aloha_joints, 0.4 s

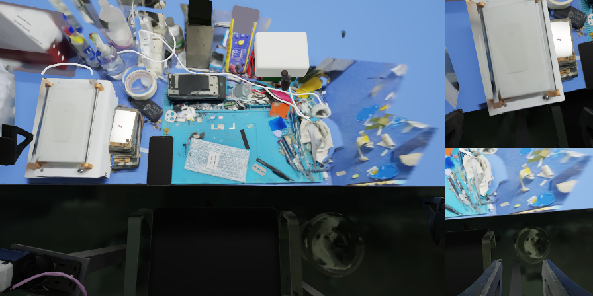R joints 2 74 88 -76 -1 -4, 286 -387 306, 46 3 -89, 11 -99 2, 31. L joints 2 73 86 -77 1 2, 273 409 294, 43 0 -90, -1 -100 0, 90. Camera 182 -27 818, 26 5 -97, 18 -98 0
[0.036, 1.272, 1.493, -1.345, 0.017, 0.040, 1.00, 0.034, 1.300, 1.542, -1.327, -0.018, -0.071, 0.34]

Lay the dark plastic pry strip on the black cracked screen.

[-0.153, 1.267, 1.409, -1.272, -0.095, -0.199, 1.00, 0.242, 1.373, 1.516, -1.247, 0.071, 0.103, 0.33]
